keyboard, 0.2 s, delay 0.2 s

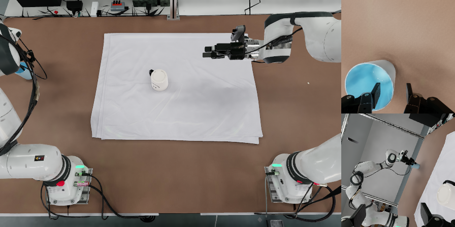R 136 739 572, -100 5 0, 5 93 37, 89. L -810 963 654, -9 99 -6, 84 11 53, 46. Camera 1035, -1 93 36, 100 1 0

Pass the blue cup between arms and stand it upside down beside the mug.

R> x1 L> x46
